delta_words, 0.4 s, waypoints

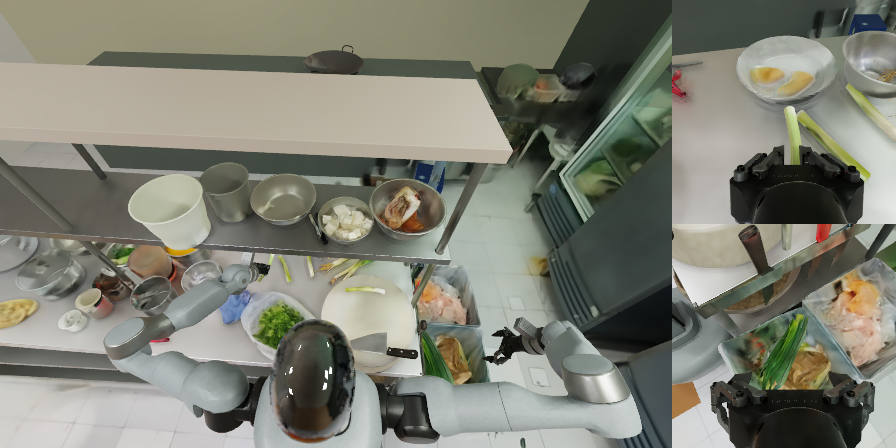R 564 1152 354, -31 93 22, 59 1 81, 100. L -306 1178 719, 16 75 64, 97 0 -25, 19. Camera 1249, 0 77 63, 100 0 0

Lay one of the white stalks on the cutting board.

R tipaway 0 open 1 L right 145 up 35 near 60 tipaway 4 cw 26 tipright 3 close 7
